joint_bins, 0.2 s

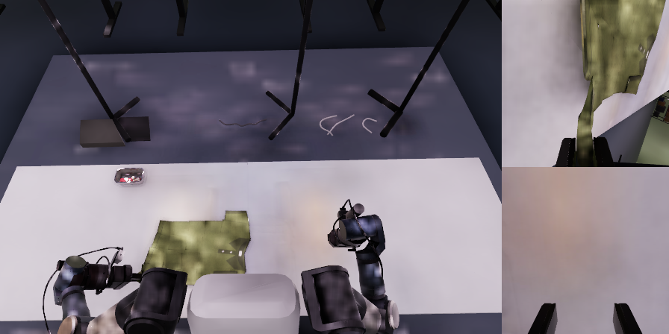R joints -10 -35 -21 -125 -41 110 -80, 255 -366 157, 12 1 -99, -2 -100 -1, 45. L joints 7 52 24 -69 102 92 119, 141 429 95, 12 -70 -71, 18 -68 71, 12. Camera -122 -25 1336, 53 1 -85, -1 -100 -1

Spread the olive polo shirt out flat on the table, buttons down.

128 128 128 128 128 128 128 255 116 126 117 159 127 121 158 0
